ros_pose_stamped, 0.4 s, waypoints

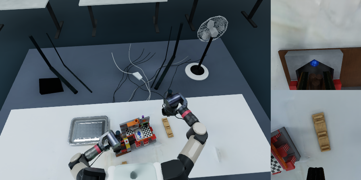R 463 -307 237, -1 0 -100, -8 -100 0, 0. L 292 131 44, 1 -4 -100, 97 25 0, 21. Camera -96 -14 1426, 57 -3 -82, -8 -100 -2
right_pose: {position: {x: 0.4633, y: -0.3075, z: 0.2369}, orientation: {x: -0.999, y: 0.040, z: 0.005, w: 0.002}}
right_gripper: {position: 0.0000}
left_pose: {position: {x: 0.2925, y: 0.1311, z: 0.0439}, orientation: {x: 0.612, y: 0.791, z: -0.013, w: 0.019}}
left_gripper: {position: 0.0209}

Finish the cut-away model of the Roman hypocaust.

right_pose: {position: {x: 0.4634, y: -0.3072, z: 0.2372}, orientation: {x: -0.999, y: 0.039, z: 0.006, w: 0.002}}
left_pose: {position: {x: 0.2916, y: 0.1268, z: 0.0327}, orientation: {x: 0.609, y: 0.793, z: -0.014, w: 0.019}}
left_gripper: {position: 0.0000}
